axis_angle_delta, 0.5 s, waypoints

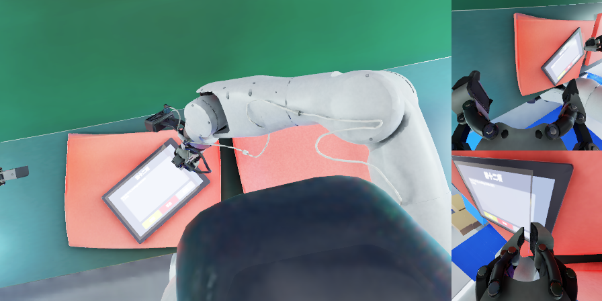R 306 122 64, -29 44 -85, 45 -72 -53, 9. L 349 489 181, 22 -49 -84, -13 -87 47, 119. Camera 188 27 958, 15 -3 -99, -19 -98 0

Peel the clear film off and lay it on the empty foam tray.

right position: 0.7 -0.8 -0.6; rotation: -0.80 -0.60 0.01 1.6; gripper: 0.0
left position: 0.0 0.0 0.0; rotation: 0.00 0.68 -0.73 0.1; gripper: 12.1
